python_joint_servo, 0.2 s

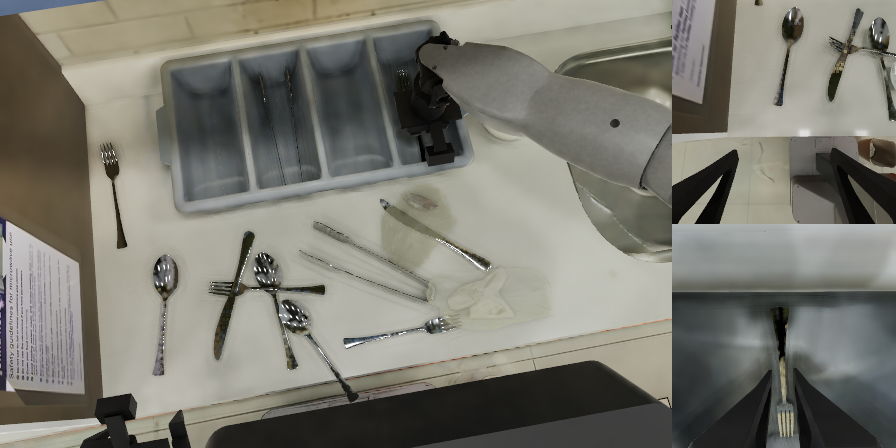R joints -63 -41 89 80 40 44 61, 613 -192 39, 0 -2 -100, -1 100 -2, 21. L joints -59 -8 20 -145 -10 48 28, 186 303 110, 57 -1 -82, 1 -100 1, 89. Camera 177 33 991, 29 -5 -96, -16 -99 0
right.servo_j([-1.096, -0.720, 1.560, 1.388, 0.702, 0.775, 1.060])
right.gripper.move(0.021)
left.servo_j([-1.030, -0.145, 0.341, -2.533, -0.178, 0.843, 0.493])
left.gripper.move(0.089)

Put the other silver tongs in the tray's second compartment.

right.servo_j([-1.097, -0.722, 1.562, 1.390, 0.697, 0.776, 1.060])
right.gripper.move(0.022)
